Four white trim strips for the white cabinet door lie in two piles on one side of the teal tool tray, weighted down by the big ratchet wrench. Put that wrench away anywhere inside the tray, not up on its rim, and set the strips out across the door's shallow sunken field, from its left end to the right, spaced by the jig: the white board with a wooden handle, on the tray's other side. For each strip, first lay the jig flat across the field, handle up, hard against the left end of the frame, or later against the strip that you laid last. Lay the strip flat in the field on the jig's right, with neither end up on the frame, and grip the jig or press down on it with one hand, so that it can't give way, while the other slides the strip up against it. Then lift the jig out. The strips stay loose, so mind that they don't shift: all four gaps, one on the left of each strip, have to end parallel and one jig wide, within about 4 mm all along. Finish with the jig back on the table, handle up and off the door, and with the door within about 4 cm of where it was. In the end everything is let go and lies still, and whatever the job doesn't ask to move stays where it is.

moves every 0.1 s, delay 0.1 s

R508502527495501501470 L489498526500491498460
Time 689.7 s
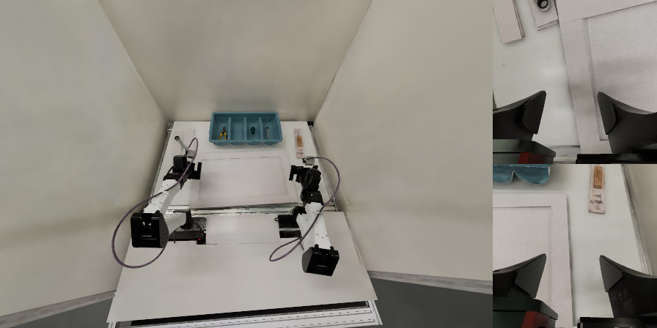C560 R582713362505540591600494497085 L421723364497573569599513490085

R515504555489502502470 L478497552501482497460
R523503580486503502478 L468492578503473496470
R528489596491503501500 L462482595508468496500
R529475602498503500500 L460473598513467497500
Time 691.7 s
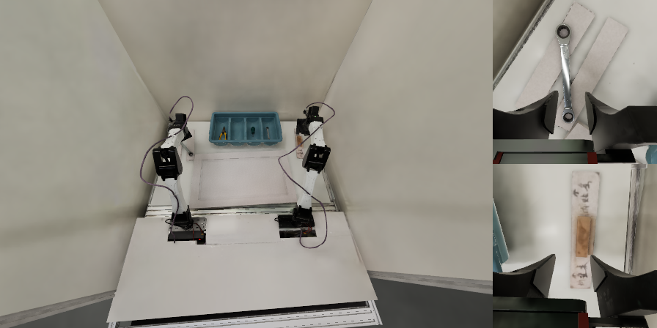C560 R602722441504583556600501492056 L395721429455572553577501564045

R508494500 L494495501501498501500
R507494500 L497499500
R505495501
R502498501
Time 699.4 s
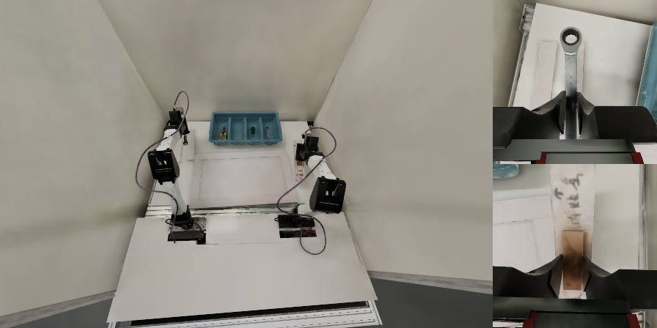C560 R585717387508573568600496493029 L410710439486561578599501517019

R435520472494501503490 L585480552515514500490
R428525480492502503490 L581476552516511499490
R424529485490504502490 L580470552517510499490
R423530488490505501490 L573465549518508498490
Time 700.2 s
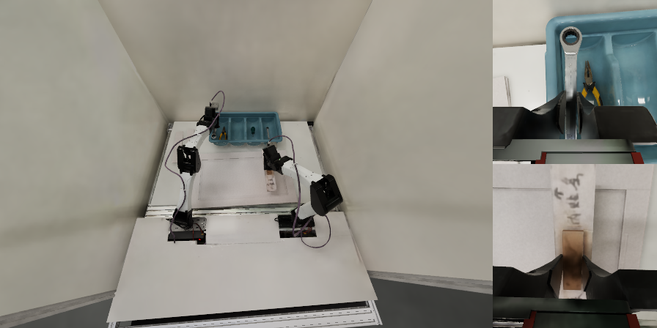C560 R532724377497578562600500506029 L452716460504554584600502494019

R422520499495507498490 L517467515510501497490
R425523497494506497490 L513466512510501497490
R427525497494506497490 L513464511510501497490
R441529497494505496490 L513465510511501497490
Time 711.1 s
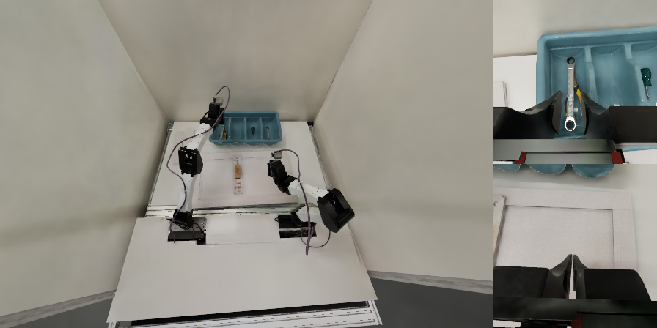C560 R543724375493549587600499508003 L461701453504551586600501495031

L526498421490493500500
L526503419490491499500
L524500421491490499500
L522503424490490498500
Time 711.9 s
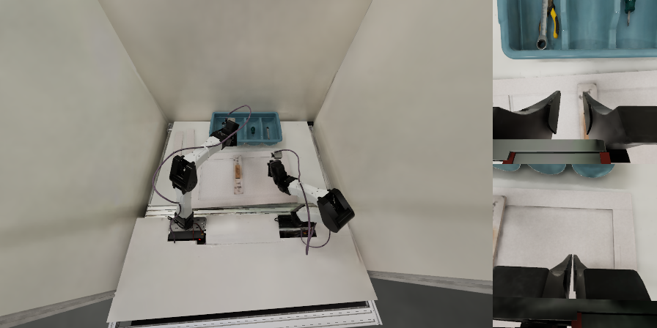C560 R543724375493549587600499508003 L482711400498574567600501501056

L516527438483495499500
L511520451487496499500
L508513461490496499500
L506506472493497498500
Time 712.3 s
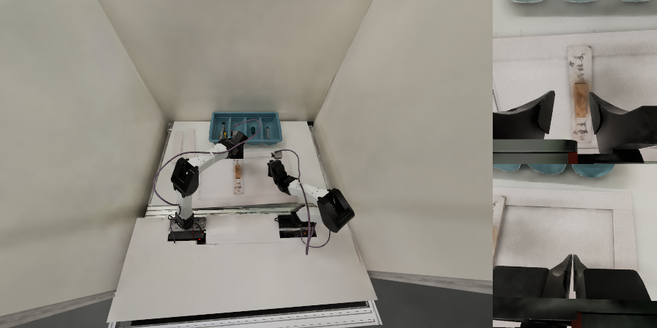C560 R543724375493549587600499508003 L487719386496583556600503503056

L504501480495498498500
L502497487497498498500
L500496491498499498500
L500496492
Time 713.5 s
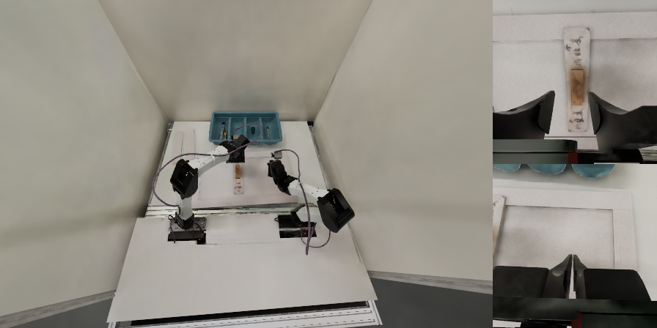C560 R543724375493549587600499508003 L488718382497584554600500505056

L499503500
L500502500
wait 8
L503516504
L505532507
L507546510
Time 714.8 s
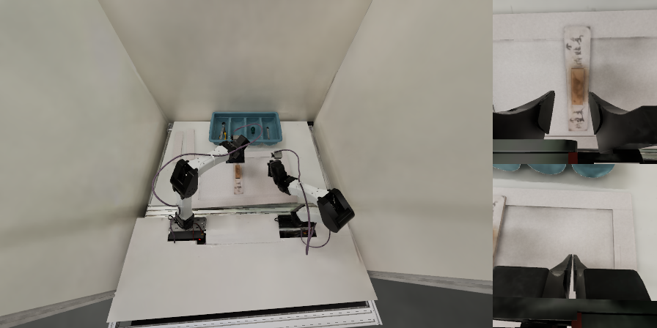C560 R543725375493549587600499508003 L488721382497585553600501505056

L509556512
L510550512
L509540512502501499500
L508526511503501498500
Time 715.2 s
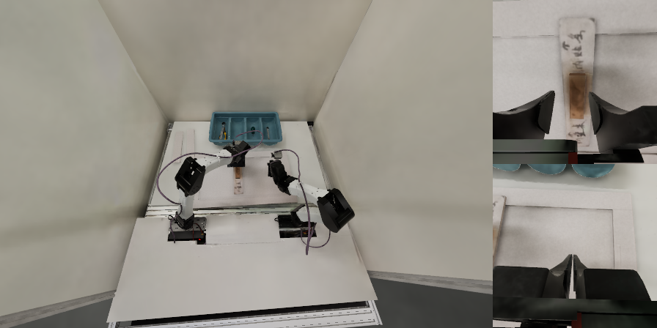C560 R543725375493549587600499508003 L488735382495586551600503505056

L507519510503501498500
L505515508
L503514506
L502513504501501500493
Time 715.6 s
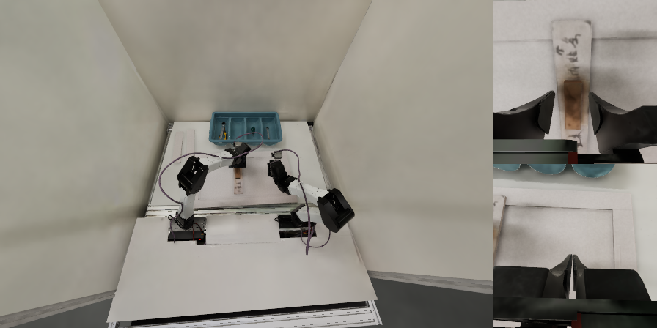C560 R543725375493549587600499508003 L490737384497585553600501505056

L501512503500501500493
L501511502500501500494
L500510502
L500510502
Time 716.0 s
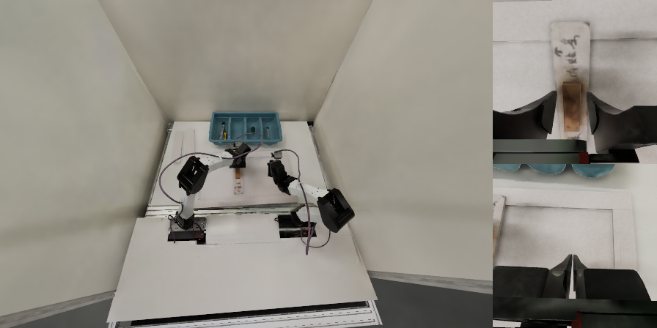C560 R543725375493549587600499508003 L490738384497585553600501505049

L500510502
L500509502
L500507501
L499503501
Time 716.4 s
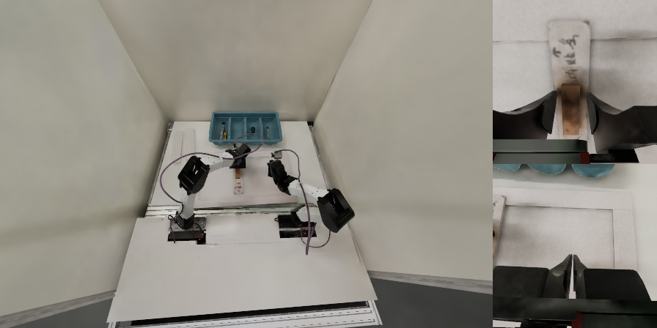C560 R543725375493549587600499508003 L490740384497585553600501504049

hold
L499498501
hold
hold
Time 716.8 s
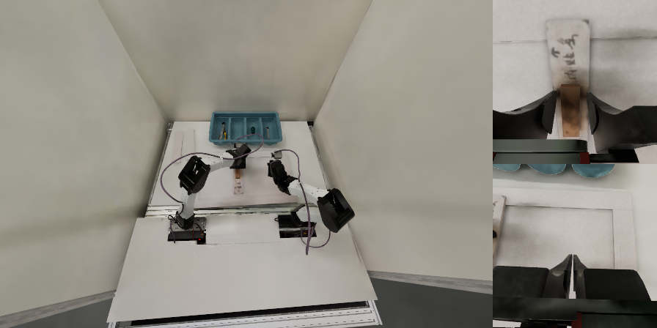C560 R543725375493549587600499508003 L491740384498585553600501503049

L499499500500500500460
L499499500500499500460
L500499500500499500463
L500499500500499500472
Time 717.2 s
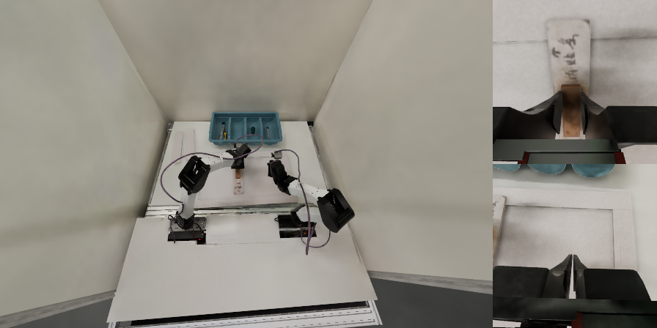C560 R543725375493549587600499508003 L491740384498585553600501503029

L500499500500499500472
L499499500500499500472
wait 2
L501483502503500498490
L502468503506500495490
L503453504509500492490
L504438506512499490490
L492440502510499490490
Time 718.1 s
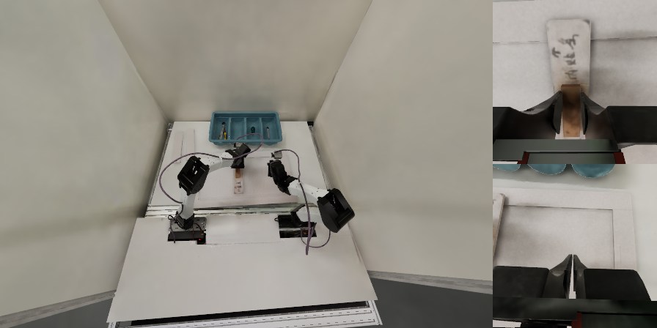C560 R543725375493549587600499508003 L491735385500583556600498503029

L478451497508500492490
L452476487501500498490
L431495482496500501490
L422504480494501503490
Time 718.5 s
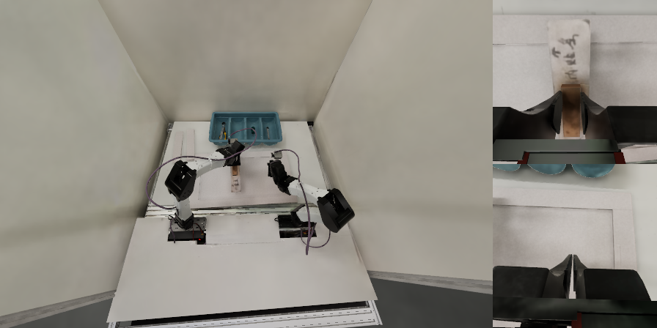C560 R543725375493549587600499508003 L480727381502582557600494506029

L421506478494502503490
L427505479495504502490
L430505480495505502490
L443506489497506501490
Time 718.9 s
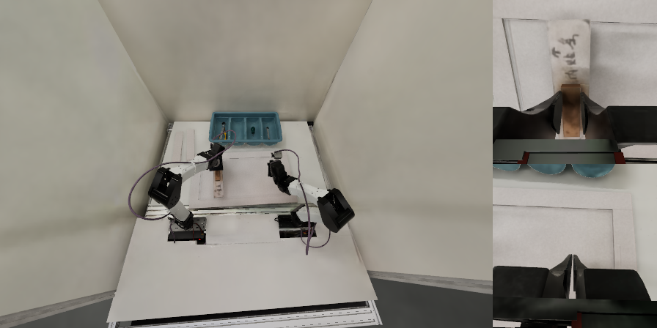C560 R543725375493549587600499508003 L453731373495588548599500510029

L455508496498507501490
L475507504501508500490
L488506509503507499490
L497503512504506498490
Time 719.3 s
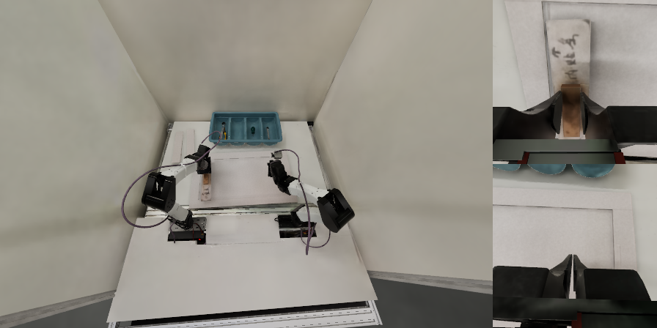C560 R543725375493549587600499508003 L440735370495590544600502508029

L500502512504505498490
L500502510503504498490
L501502508502503498490
L501502506502502499490
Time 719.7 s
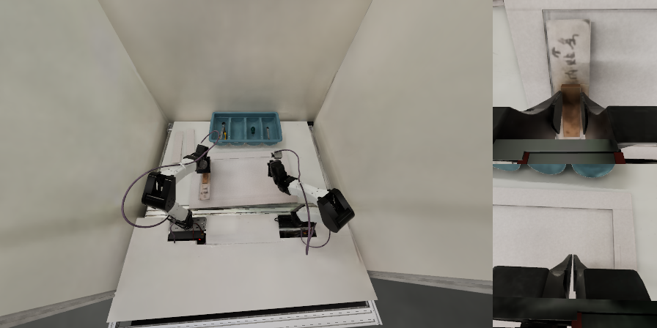C560 R543725375493549587600499508003 L439736372496589545600501506029

L501501505502502499490
L501501505502502499490
L501501505502502499490
L501501504
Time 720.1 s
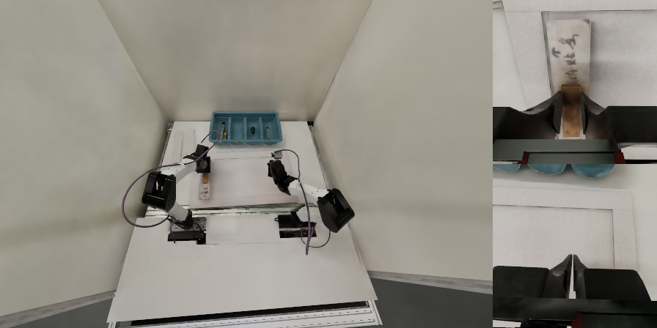C560 R543725375493549587600499508003 L440736373497589546600501505029

L500501503
hold
hold
hold
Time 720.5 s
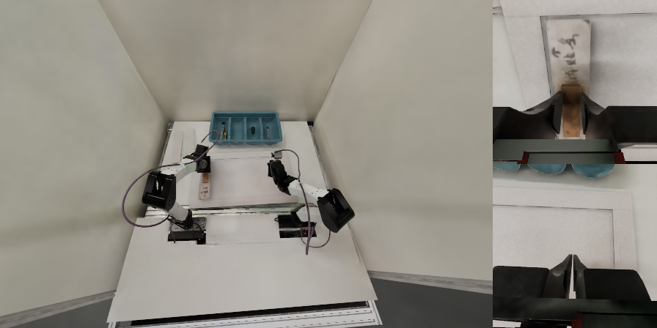C560 R543725375493549587600499508003 L440736374498588547600500504029

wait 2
L499503499
L498506499
L497509500
L497509501
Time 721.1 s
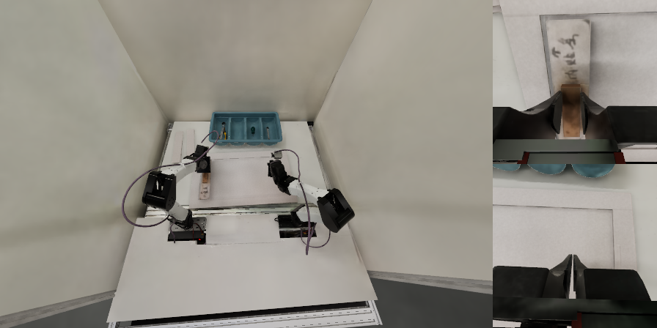C560 R543725375493549587600499508003 L439738373498589546600500504029

L497509502
L498508503
L499505504
L499502504
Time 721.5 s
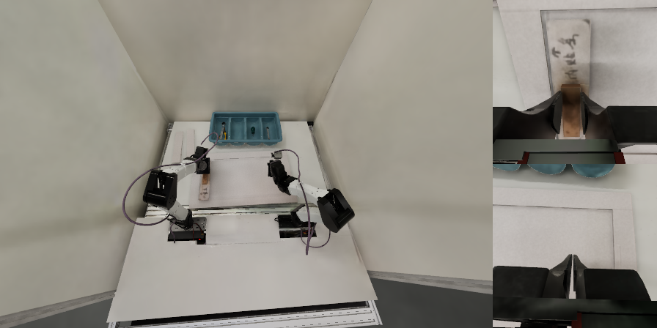C560 R543725375493549587600499508003 L438740373497588547600500505029

L499501504
L498501503
L499501504501500500490
L499501503
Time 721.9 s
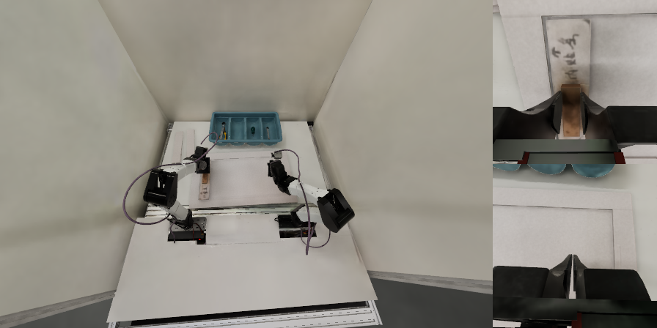C560 R543725375493549587600499508003 L438741375498588548600500505029

L499501503
L498501502501500500490
L498501501502500500490
hold
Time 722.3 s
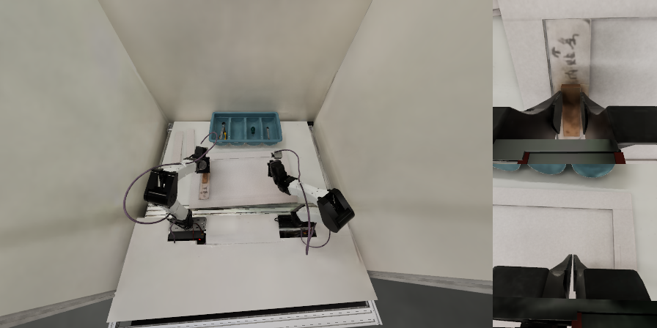C560 R543725375493549587600499508003 L437741376498587549600500505029

hold
hold
L499499499
L499498499
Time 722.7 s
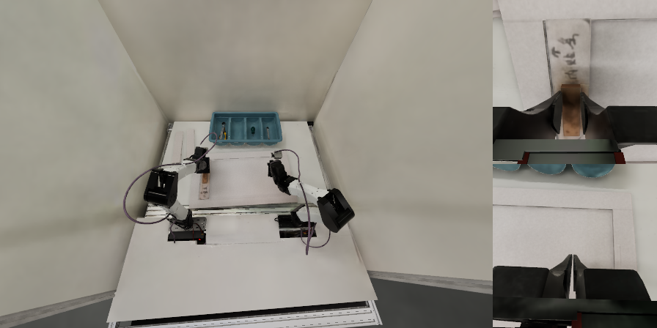C560 R543725375493549587600499508003 L437741376498587549600500505029

L499499498
L499499498
L499499499
L500499499
L500499499
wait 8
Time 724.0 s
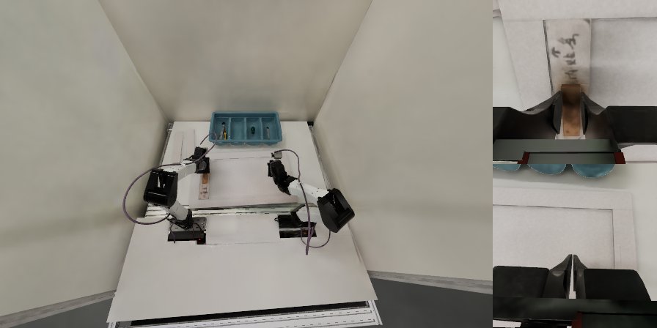C560 R543725375493549587600499508003 L437741375498587549600500505029

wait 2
L499499500
L498499500
L498499500
L497499500
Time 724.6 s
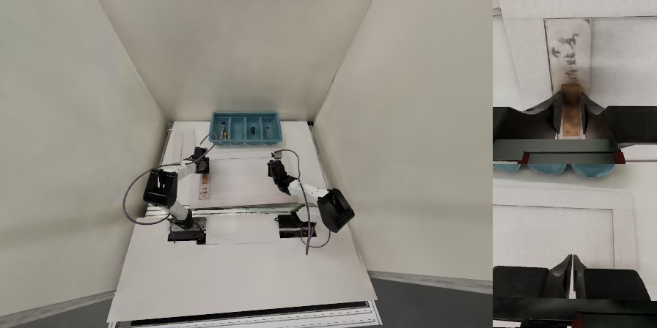C560 R543725375493549587600499508003 L437741375498587549600500505029

hold
L499500500
hold
hold
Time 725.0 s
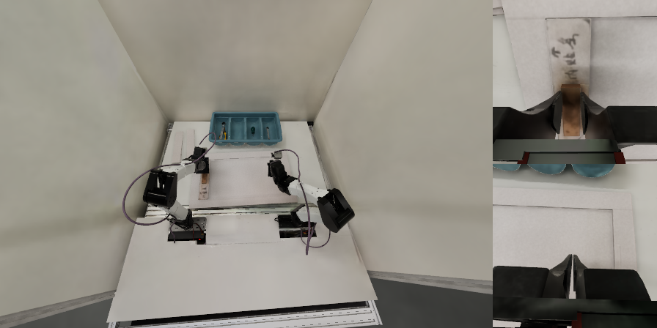C560 R543725375493549587600499508003 L437741375498587549600499505029

hold
hold
hold
hold
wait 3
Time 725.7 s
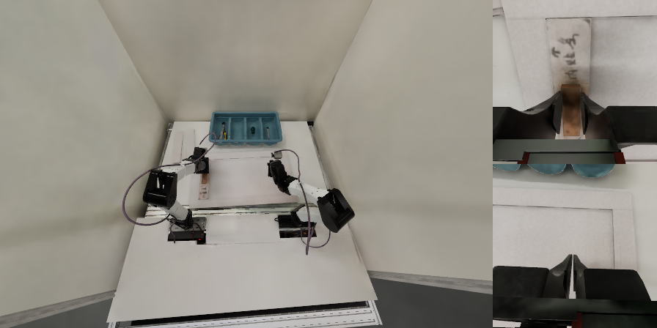C560 R543725375493549587600499508003 L436741375498587549600500505029

L500500501500500500532
L500500501500500500532
L500500501500500500530
hold
hold
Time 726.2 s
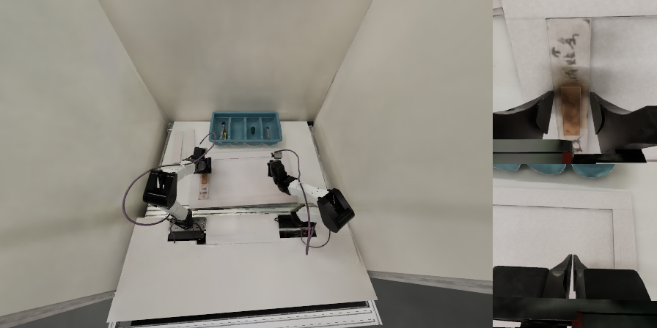C560 R543725375493549587600499508003 L436741375498587549600500504060

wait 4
L500484504506500499500
L501468507511500498500
L502454510516500497500
L502447510518500497500
L500456511516500497500
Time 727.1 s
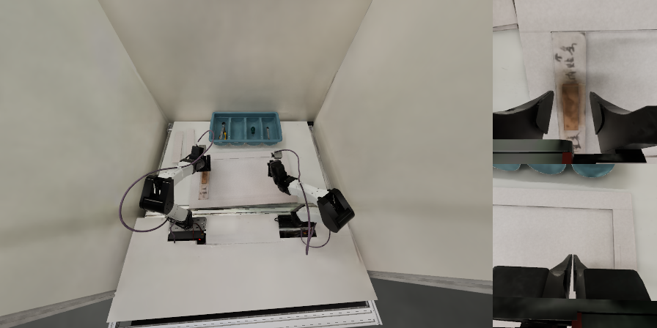C560 R543725375493549587600499508003 L437730378500579561600496504060

L497466512513500498500
L482482530510498500525
L468491548510496501525
L458495568512495502519
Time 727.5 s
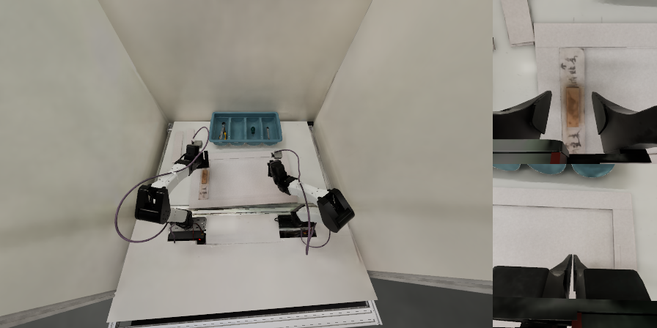C560 R543725375493549587600499508003 L432724381499574567600495507084

L456495581513496503500
L460492589514498503500
L463487593515499503500
L467485596515499503500
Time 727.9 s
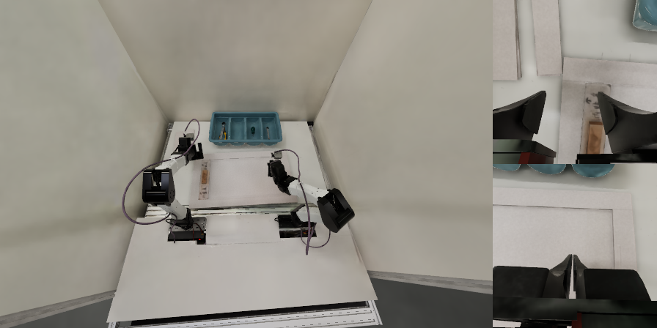C560 R543725375493549587600499508003 L417727403491570571599498514085

L469486594514499504500
L474487584512499503500
L477490574510499503500
L482491556508499502500
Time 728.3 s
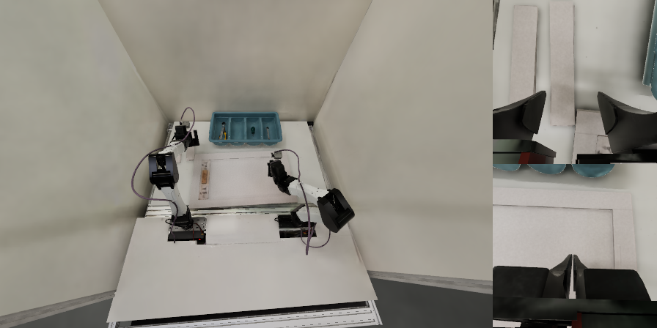C560 R543725375493549587600499508003 L407726428487563577599499517085

L486493544506499502500
L492496529504500501500
L495498521
L497500513
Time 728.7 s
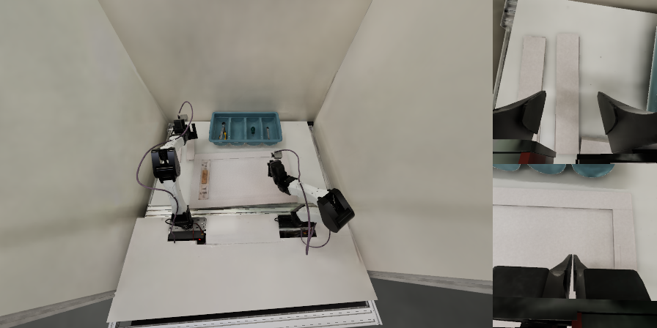C560 R543725375493549587600499508003 L403724438485559580598500518085

L498501510
L499501508
L500501507
L500500507
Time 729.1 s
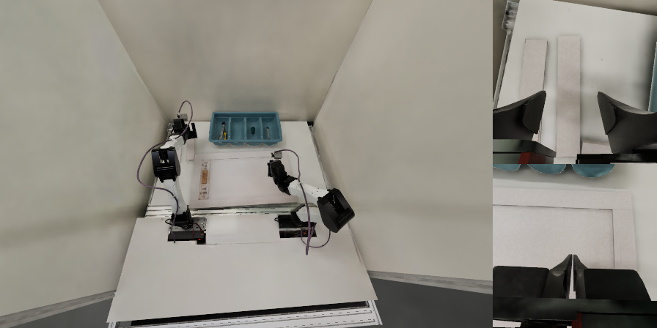C560 R543725375493549587600499508003 L403724439485559579598500518085

L501500507
L501501507
L501501504
L500500502
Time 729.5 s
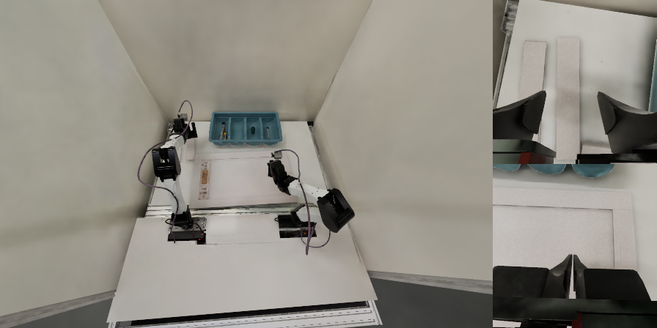C560 R543725375493549587600499508003 L403725440486559580598500518085

L500498501
L500497501
L500498501
L500498501
L500498501
L500498501
L500498501
L500498501
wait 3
L490515502
L479531504
L478544504
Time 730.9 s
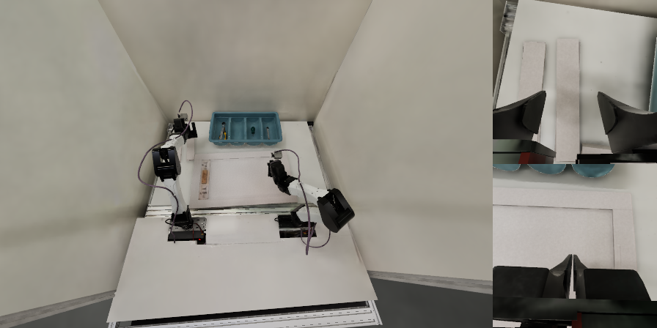C560 R543725375493549587600499508003 L400727442486557581598500518085

L482555501
L493548498
L503538496
L505525497
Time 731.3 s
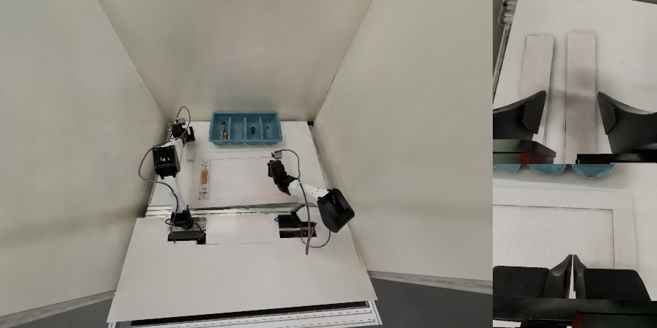C560 R543725375493549587600499508003 L395738442485558580598500519085

L506519497
L506517496
L506519494
L506520492497501500500
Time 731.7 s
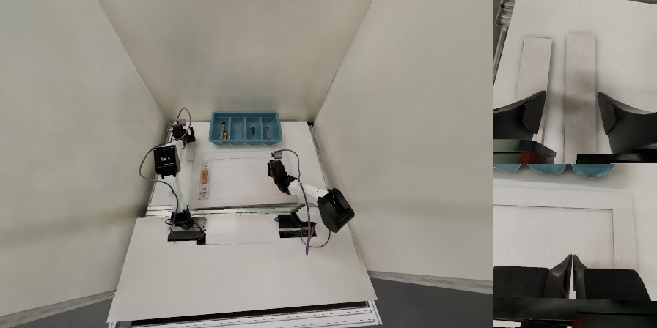C560 R543725375493549587600499508003 L395738444485555582598500519085

L506520491497501499500
L505520491496501499500
L505519491496501499500
L505516493496501499500
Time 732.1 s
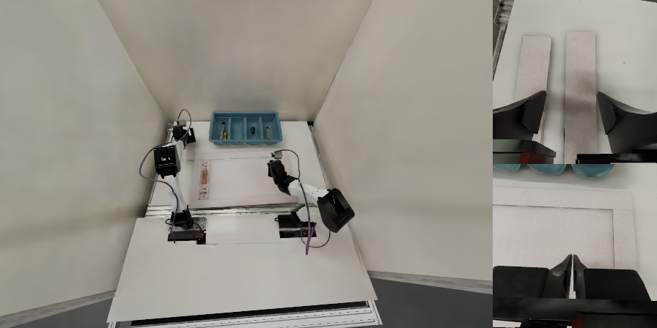C560 R543725375493549587600499508003 L395742442485557581598500518085

L504511495
L502504498
L501502498
hold
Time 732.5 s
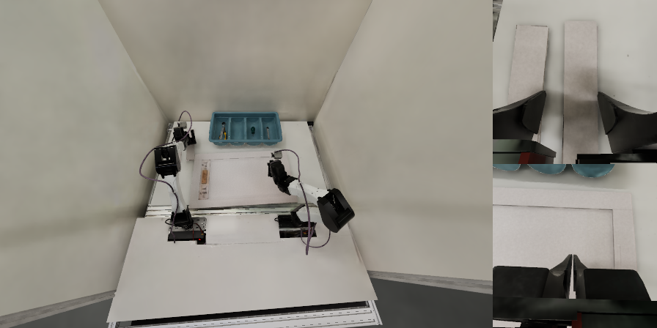C560 R543725375493549587600499508003 L396743441485558580598500518085

hold
hold
hold
L500499501501500500473
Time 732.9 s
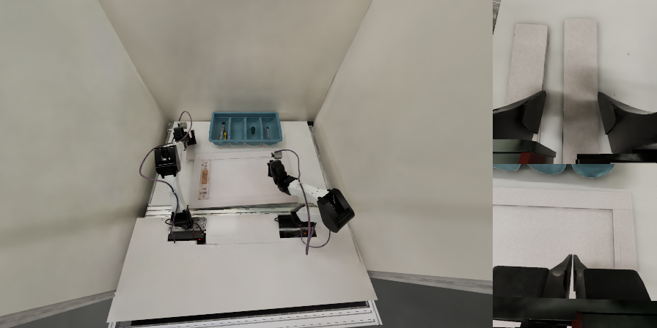C560 R543725375493549587600499508003 L396744441486558580598500518081

L501499501501500500474
L500499500500500500481
hold
hold
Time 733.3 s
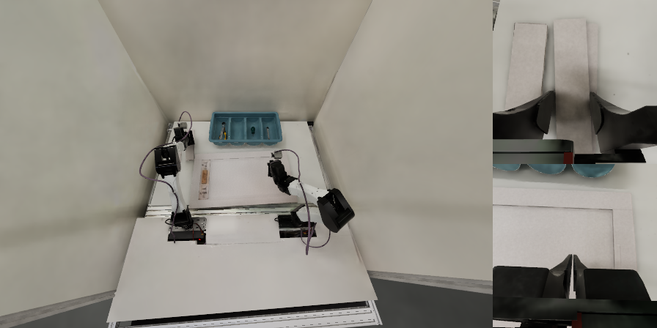C560 R543725375493549587600499508003 L396744441486558580598499518059

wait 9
L500501499
L500503497498499500500
L500503497
L500502497
L500502497
L501502497
L501502497498500500460
L501502497498500500460
L500502497498500500460
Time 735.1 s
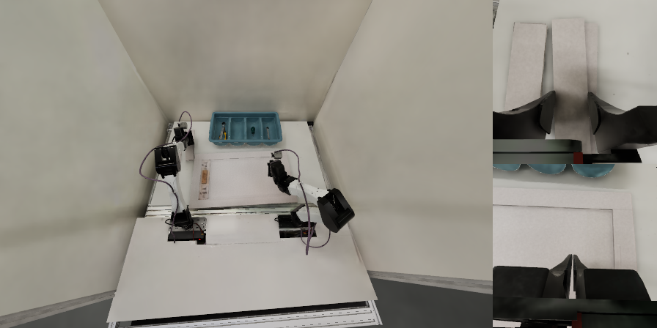C560 R543725375493549587600499508003 L396744441486559580598499518053

L500502497498500500460
L500502498498500500460
L500502498
L500502498
L500502498
L500502498
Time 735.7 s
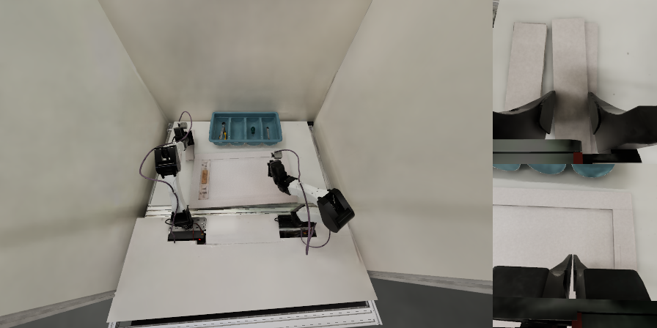C560 R543725375493549587600499508003 L396744441486559580598499518053

L500485500502500500490
L500467501506500501490
L500451503509500502490
L499434506513500502490
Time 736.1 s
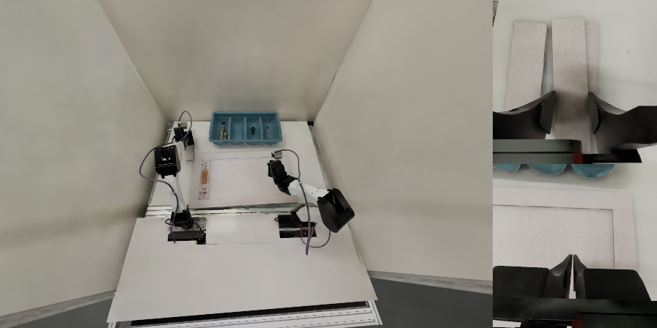C560 R543725375493549587600499508003 L396742440486561578598500518053

L503427497516500503490
L507425486517500503490
L515435462515500502490
L521442448515499502490
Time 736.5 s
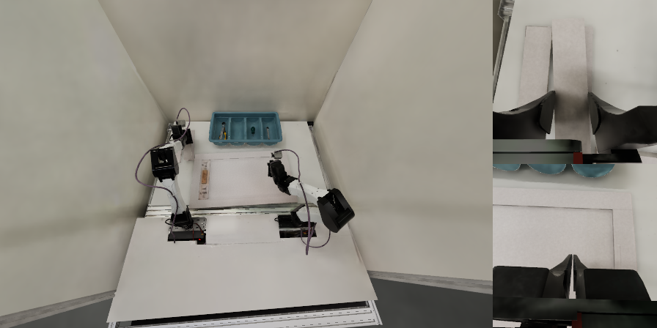C560 R543725375493549587600499508003 L400730429486559580599500517053

L525448438515499502490
L525450437516499502490
L524450439517498502490
L523451440517497501490
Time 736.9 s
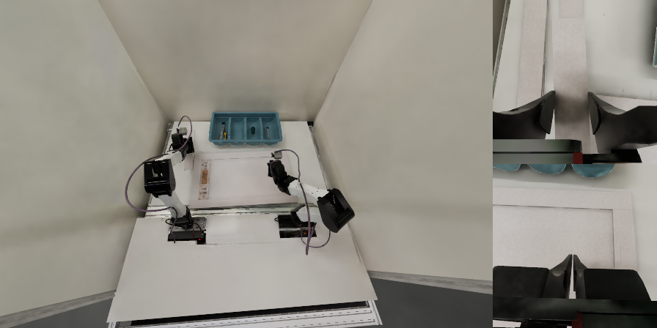C560 R543725375493549587600499508003 L408724406487559580599502515053

L523455439516497500490
L523460436513497499490
L528471440509497498490
L533480446505498497490
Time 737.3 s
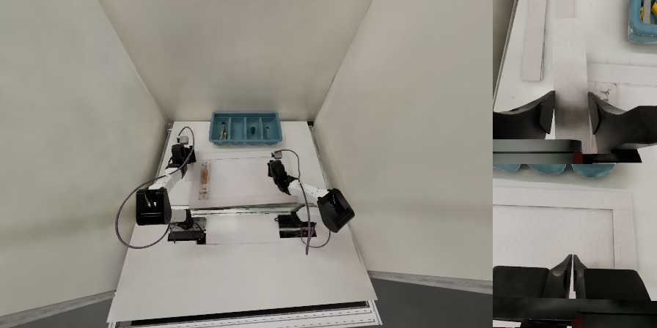C560 R543725375493549587600499508003 L417713384487551585599503513053

L544493464501500497490
L550504476496501497490
L552513487495501497490
L551515492495500497490
